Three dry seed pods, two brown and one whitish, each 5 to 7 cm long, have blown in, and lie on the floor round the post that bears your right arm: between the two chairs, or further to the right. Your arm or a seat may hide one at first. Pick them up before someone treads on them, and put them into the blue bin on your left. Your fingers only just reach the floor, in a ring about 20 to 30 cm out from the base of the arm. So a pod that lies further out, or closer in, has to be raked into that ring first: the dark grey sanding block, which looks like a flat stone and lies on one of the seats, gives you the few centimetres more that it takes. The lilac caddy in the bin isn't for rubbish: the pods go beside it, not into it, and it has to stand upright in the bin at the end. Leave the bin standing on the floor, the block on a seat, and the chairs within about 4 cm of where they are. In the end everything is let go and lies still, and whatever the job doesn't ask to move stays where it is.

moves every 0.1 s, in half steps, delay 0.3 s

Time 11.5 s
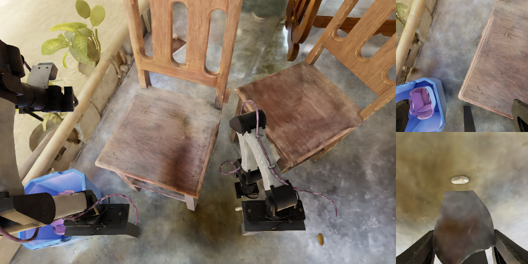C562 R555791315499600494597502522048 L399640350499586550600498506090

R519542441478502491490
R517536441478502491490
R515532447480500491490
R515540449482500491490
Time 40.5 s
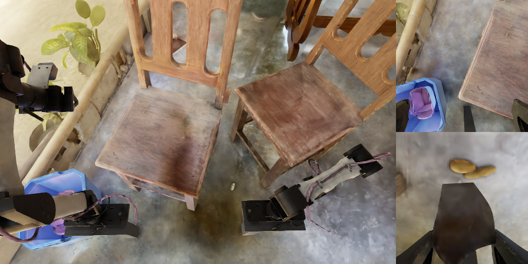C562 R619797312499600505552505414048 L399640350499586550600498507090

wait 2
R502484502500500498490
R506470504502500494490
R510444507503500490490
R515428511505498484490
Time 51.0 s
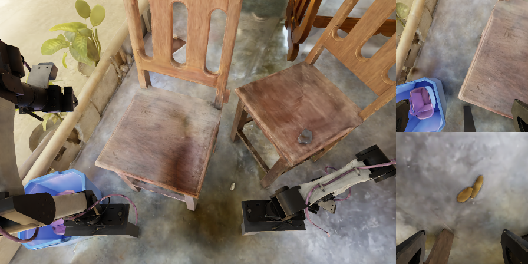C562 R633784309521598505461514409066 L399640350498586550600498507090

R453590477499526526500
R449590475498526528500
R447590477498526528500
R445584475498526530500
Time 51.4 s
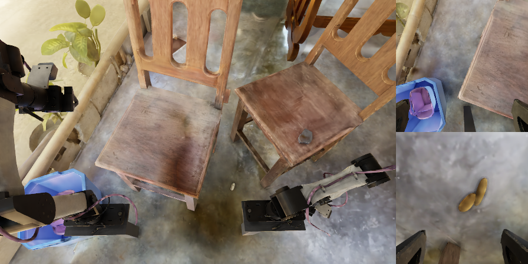C562 R635798309519598505450515415066 L399640350498586550600498507090

R443574477498524528500
R441560477498520528500
R441540479497514526500
R441532481497512526500
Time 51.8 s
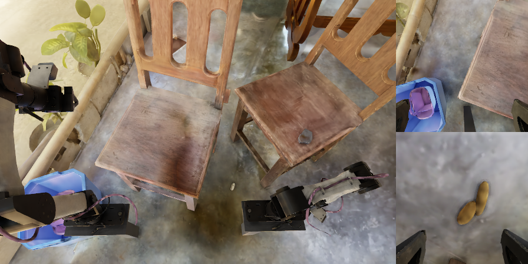C562 R637812308516599504440513421066 L399640350498586550600498507090

R443530481497510524500
R445532481497510524500
R441530481497510524500
R439526481497510524500
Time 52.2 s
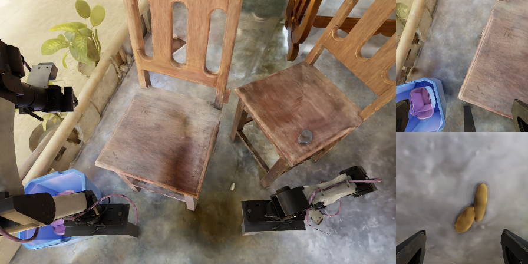C562 R637819307513599504434511426066 L399640350498586550600498507090

R441524481497508522500
R443524481499508522500
R445524481499508522500
R445518481499506522500
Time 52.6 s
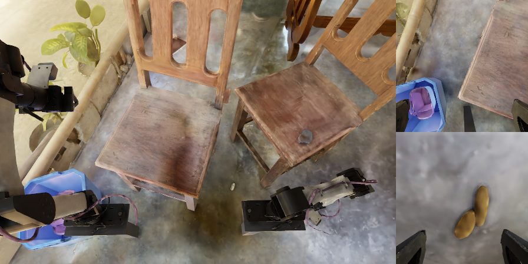C562 R636823307512599503431510428066 L399640350498586550600498507090

R445512483497504522500
R443508483497504520500
R445506485497502520500
R445506485497502520500
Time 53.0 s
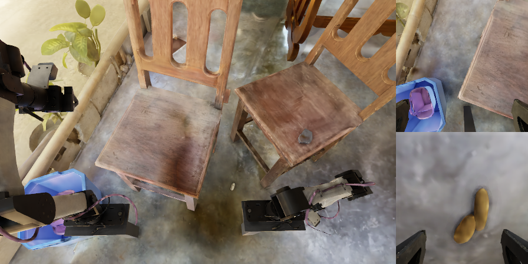C562 R636825306511599503430510430066 L399640350498586550600498507090

R445508485497502520500
R449506485497502518500
R461504488499502514500
R478500493500502508500
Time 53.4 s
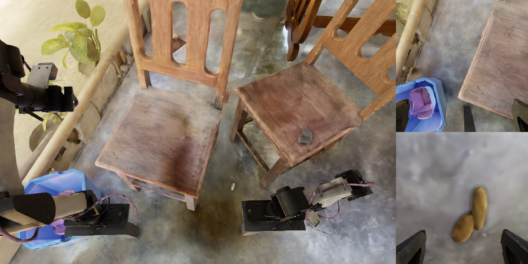C562 R635825306509600503429508430066 L399640350498586550600498507090

R494500498
R500500502
hold
hold
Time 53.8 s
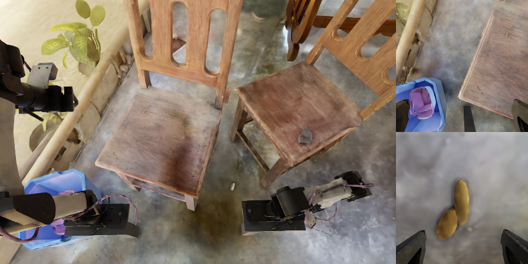C562 R630826304502600502428503431066 L399640350498586550600498507090

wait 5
R502512498
R502524496500498498500
R498542494500496496500
R498548494500496496500
R500536494
R504528496500496496500
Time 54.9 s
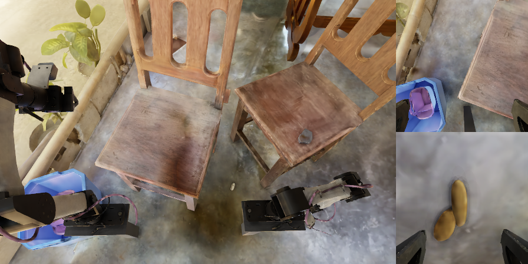C562 R629829304502600502428503431066 L399640350498586550600498507090

R510524497500494496500
R512518497500496496500
R506518496
R502516494500496498500
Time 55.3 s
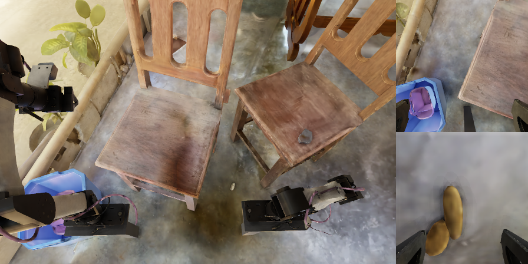C562 R628835303503600502428504431066 L399640350498586550600498507090

R502518496
R500518494
R502518496500496498500
R502518496
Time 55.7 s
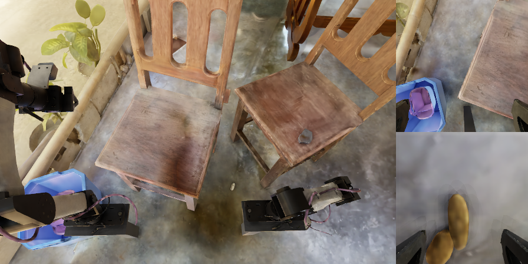C562 R629838304505600503428506431066 L399640350498586550600498507090

R502512496
R502506496
R502504496
R500502496
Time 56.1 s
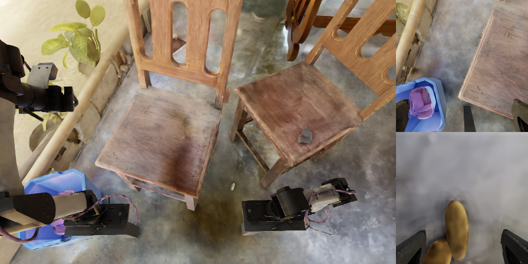C562 R629841304506600503428506430066 L399640350498586550600498507090

R500502496
R500502496
R498502498
R496502498
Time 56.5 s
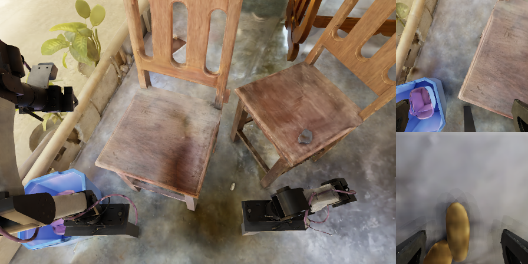C562 R629841303506600503429507430066 L399640350498586550600498507090

R496502498
R496502498
R496502498
R498502500
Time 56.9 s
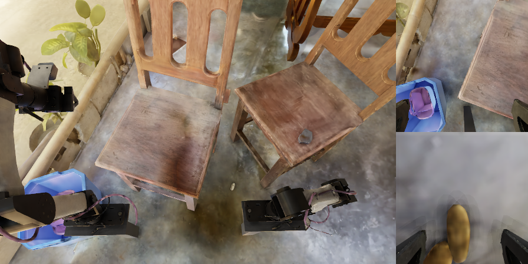C562 R630841303506600503430507429066 L399640350498586550600498507090

R496502500
R496502500
R498502500
R498502500
R498502500
R498502500
R496502500
R496504498
R496502498
R496502498
R496502498
R496502500
R496502498
R496502500
R496502498500500500460
R496502498500500500460
R496502498500500500461
R496502498500500500482
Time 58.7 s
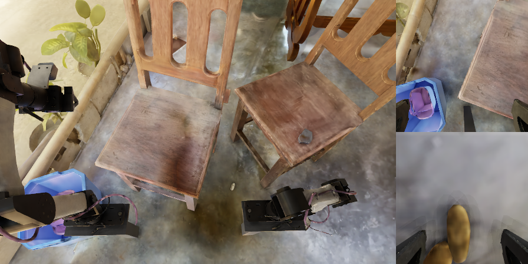C562 R630841303506600503430507429048 L399640350498586550600498507090

R496502498500500500491
R498502498500500500494
R498502498500500500494
R498502498500500500495
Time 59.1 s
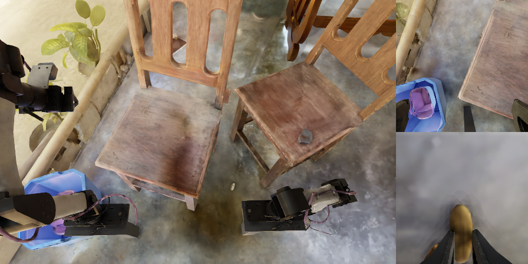C562 R630841303506600503430506429015 L399640350498586550600498507090

hold
hold
hold
hold
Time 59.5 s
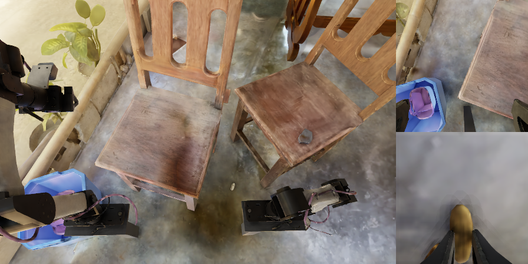C562 R630841303506600503430507429015 L399640350498586550600498507090

R498484500500500502506
R496466500500500504500
R502436502500500504500
R514408507500500506500
R567412520502500494500
R608404532507500482500
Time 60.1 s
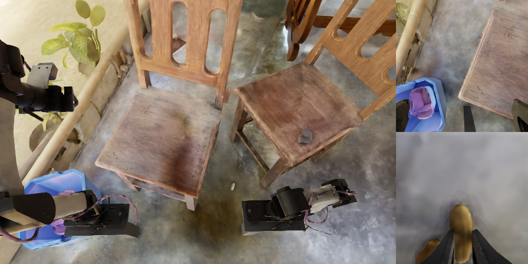C562 R624841302503600502429504429015 L399640350498586550600498507090

R608398534507502480500
R578384530507502486500
R563412526507502488500
R559414527509502488500
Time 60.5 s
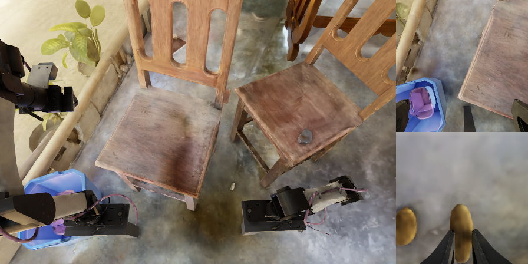C562 R621829301497600501429499429015 L399640350498586550600498507090

R558408529509504486500
R552388531511504489500
R564406534511504485500
R570406536511504483500
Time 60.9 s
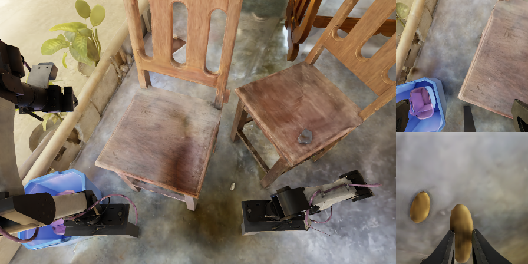C562 R619819300496600501429498429015 L399640350498586550600498507090

R562404534511504485500
R548388531511506489500
R550406531511504489500
R552406531511504487500
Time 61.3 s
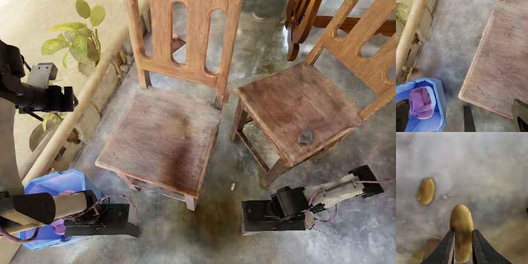C562 R619807301496600503428499430015 L399640350498586550600498507090

R544404531511504489500
R532388528511506491500
R536406528509504490500
R536406528509504490500
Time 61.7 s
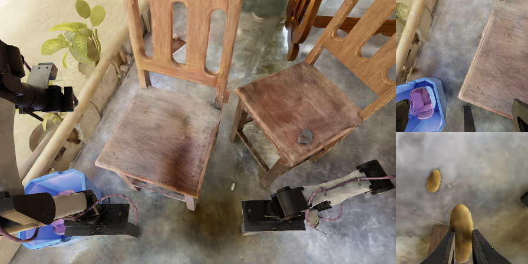C562 R619794302497600505427501432015 L399640350498586550600498507090

R530404528510504493500
R519390527510504495500
R522406527508502494500
R522406527508502494500
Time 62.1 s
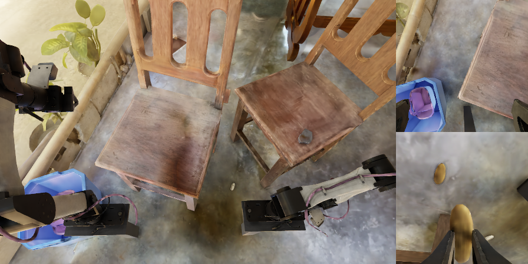C562 R620783303499600507426504433015 L399640350498586550600498507090

R517404525508502496500
R507390524510504497500
R511406523508504496500
R511406523508504496500
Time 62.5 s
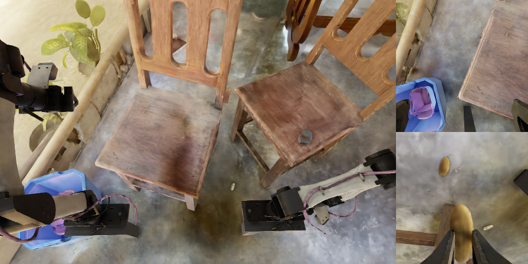C562 R620769304499600509425505434015 L399640350498586550600498507090

R501404522508502500500
R501390522508502498500
R505406522508502496500
R497408522508502498500
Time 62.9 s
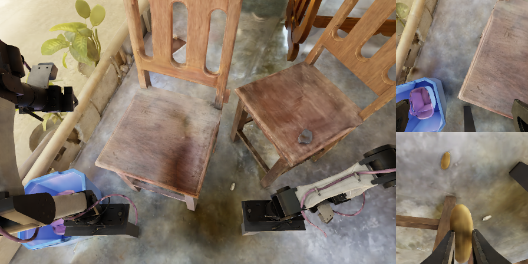C562 R618757304499599510424506436014 L399640350498586550600498507090

R487406521508500502500
R483394523508500502500
R491408524508500500500
R482410527508498502500
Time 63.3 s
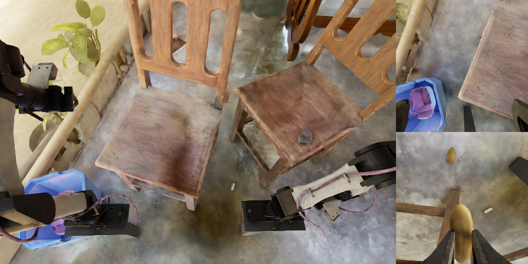C562 R618745306500599512423508436014 L399640350498586550600498507090

R474408531508496504500
R478394537510494501500
R490408533510496497500
R488410537510494499500 L504502500502504502500
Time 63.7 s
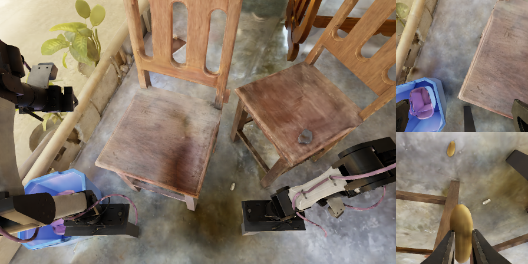C562 R617735307499599514424508436014 L399640350498586550600498507090

R478410543510490501500 L508506502502508504500
R471402554512484499500 L516510503504516506495
R468396562514480497500 L524514505507522510495
R460404564514476499500 L536520508511532515492
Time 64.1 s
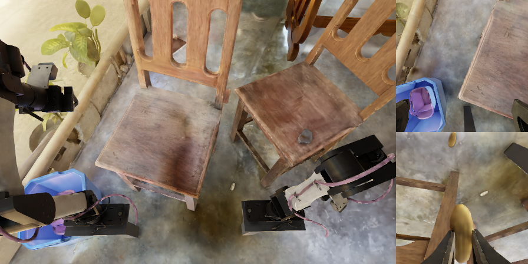C562 R613724312497599516427509432014 L399640350499586550600498506090

R452414565514474501500 L541522510515540519492
R444424567514472501506 L545522513519546521492
R440430569514470499500 L545522517521548523492
R436436569516468497506 L547522519523550523492
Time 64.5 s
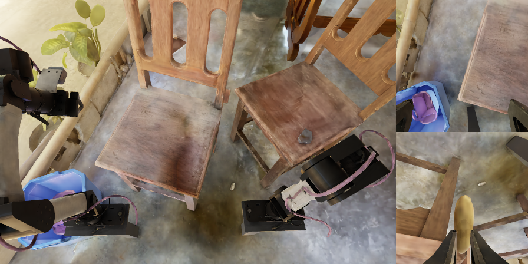C562 R609714319495598519436512424011 L404643350501586551600501495082

R500500500500500500500 L500500500500500500492
R500500500500500500506 L500500500500500500492
R508500494 L496494500500496498492
R495482512504492492506 L504502496500502500492
